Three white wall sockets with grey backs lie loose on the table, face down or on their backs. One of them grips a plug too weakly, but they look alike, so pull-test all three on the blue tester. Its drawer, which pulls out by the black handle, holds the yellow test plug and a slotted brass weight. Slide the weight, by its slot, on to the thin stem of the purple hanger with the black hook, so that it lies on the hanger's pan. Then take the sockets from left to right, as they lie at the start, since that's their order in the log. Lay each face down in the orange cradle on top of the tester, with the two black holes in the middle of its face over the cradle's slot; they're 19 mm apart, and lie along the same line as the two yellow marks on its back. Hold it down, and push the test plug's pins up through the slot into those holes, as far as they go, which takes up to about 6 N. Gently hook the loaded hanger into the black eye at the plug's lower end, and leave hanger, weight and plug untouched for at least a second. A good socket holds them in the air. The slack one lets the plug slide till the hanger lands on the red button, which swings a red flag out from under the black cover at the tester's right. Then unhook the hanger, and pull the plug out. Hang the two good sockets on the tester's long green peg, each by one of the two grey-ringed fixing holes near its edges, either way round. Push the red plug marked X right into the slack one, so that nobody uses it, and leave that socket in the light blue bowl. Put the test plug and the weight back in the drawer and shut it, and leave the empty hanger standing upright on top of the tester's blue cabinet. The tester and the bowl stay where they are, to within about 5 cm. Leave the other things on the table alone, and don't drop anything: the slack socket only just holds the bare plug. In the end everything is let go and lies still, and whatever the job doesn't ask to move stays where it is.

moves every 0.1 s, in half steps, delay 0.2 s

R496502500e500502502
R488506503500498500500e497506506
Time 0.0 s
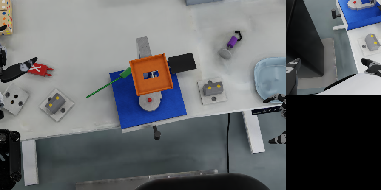C573 R579756310422563492499511599096e626699223 L422739355570507572432472568097e423729232

R473512506502494500500e495514516
R459516510502492500500e492520523
R445520513502488502500e489524531
R432520516504484500500e486528541
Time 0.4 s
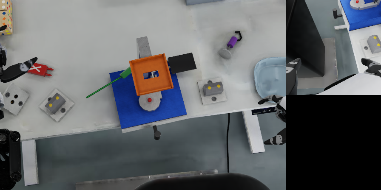C573 R574759309423563489495512599096e625702226 L422739355570507572432472568097e423729232

R418520517508482501500e484528547
R406518516510478499500e481528555
R398518513510474497500e476526564
R390514513512470495500e472524572
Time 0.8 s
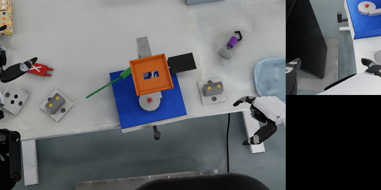C573 R561765310425564481484510598096e623706233 L422739355570507572432472568097e423729232

R387510510515466493500e467518577
R385506506519462492500e463512583
R391504503521460488500e460504585
R398504499523460486500e456496585
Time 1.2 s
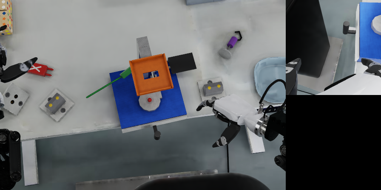C573 R539771309435569469461506592096e617710247 L422739355570507572432472568097e423729232

R408504498527458484500e455488584
R420504497530458483500e453480580
R434502500530458483500e451472576
R446502501530460483500e452468570
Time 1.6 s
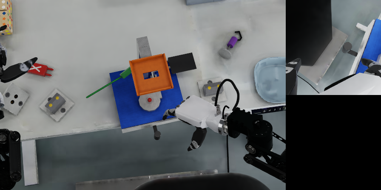C573 R521775305455581463436499577096e609709263 L422739355570507572432472568097e423729232

R459504506530462481500e452464562
R469504509530466483500e455464554
R479502514527470484500e460464547
R486500517523474486500e465466537
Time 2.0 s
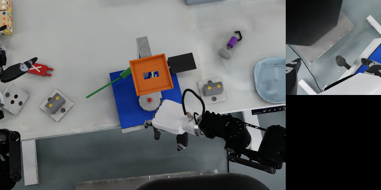C573 R512779303480594472415498552096e599703277 L422739355570507572432472568097e423729232

R490498517519478488500e471472528
R495498514515484491500e478478520
R497498508508492495500e487486513
R497496508e494494505
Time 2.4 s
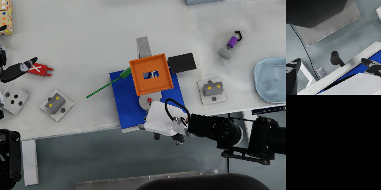C573 R510780305492598481408500539096e594698283 L422739355570507572432472568097e423729232

R498498504
hold
hold
hold
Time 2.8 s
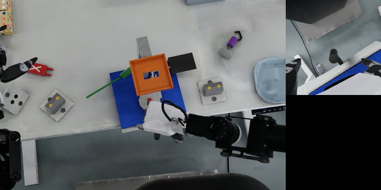C573 R510779306493598484407500537096e592696284 L422739355570507572432472568097e423729232

R500500502502500500460
R500500500502500500460
R500500498500500500465
R500500498500500500484
R500500500500500500493
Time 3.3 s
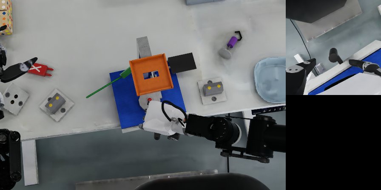C573 R510779306493599484407500537050e592696284 L422739355570507572432472568097e423729232

hold
hold
hold
hold
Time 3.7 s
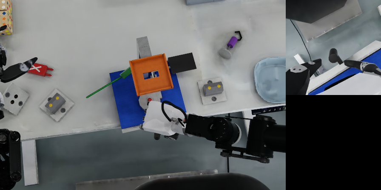C573 R510779306493599484407500537037e592697284 L422739355570507572432472568097e423729232

R500512500
R500524500
R498524498
R498524496
R498528496
R498526496
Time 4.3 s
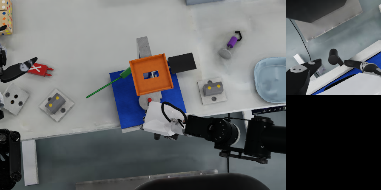C573 R510783307494599485407500537037e591698284 L422739355570507572432472568097e423729232

R496514496
R498504498
R500502498498498500470
R500502498500500500470
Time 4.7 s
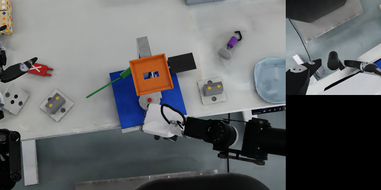C573 R510787306494599485407500537037e590700283 L422739355570507572432472568097e423729232

R498500500500500500493
R498500500500500500492
R498500500500500500492
R501500488
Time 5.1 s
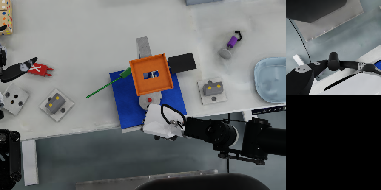C573 R510787306494599484407500537017e590700283 L422739355570507572432472568097e423729232

R504500476
R505500468
R507500468
R507500468
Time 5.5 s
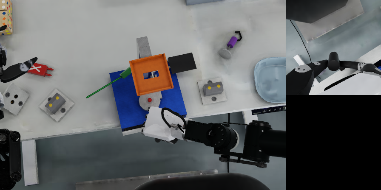C573 R511787304494599485407500537017e591700283 L422739355570507572432472568097e423729232

R504500478
R504500478
R504500472
R505500468
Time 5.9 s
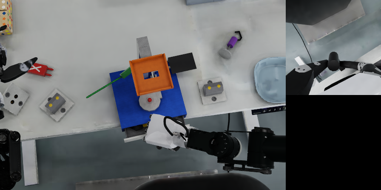C573 R512787298494599485407500537017e593701281 L422739355570507572432472568097e423729232

R507500468
R507500466
R504500478
R504500478
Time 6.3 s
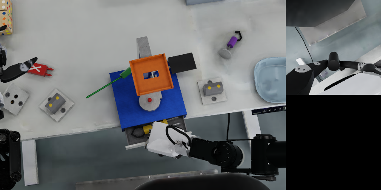C573 R513787293494599485407500537017e595701280 L422739355570507572432472568097e423729232

R504500472
R505500470
R504500474
R504500476
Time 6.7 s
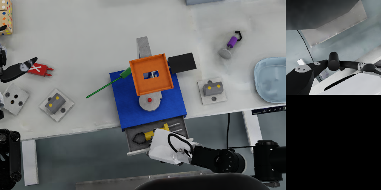C573 R514787288494599485407500537017e597702279 L422739355570507572432472568097e423729232

R504500476
R502500480e498494504
R502500482e495492506
R501500486
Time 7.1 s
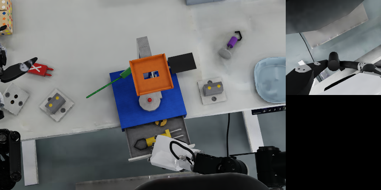C573 R515787285494599485407500537018e598702278 L422739355570507572432472568097e423729232

R501500484
R501500484
R501500484
R501500486
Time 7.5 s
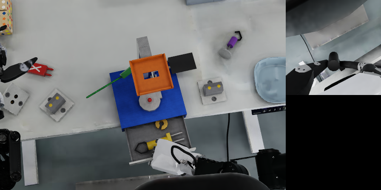C573 R516787282494599485407500537018e598701279 L422739355570507572432472568097e423729232

R501500486
R501500486
R501500486
R501500486
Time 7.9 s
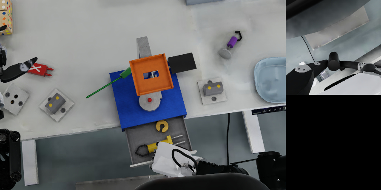C573 R516787280494599485407500537018e598701278 L422739355570507572432472568097e423729232

R501500486
R501500486
R501500486
R501500486
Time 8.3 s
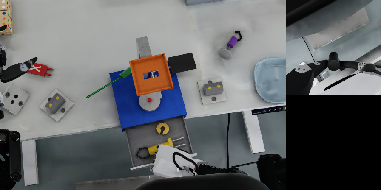C573 R517787278494599485407500537018e599702278 L422739355570507572432472568097e423729232

R501500486
R501500490
R499500494
R499500494
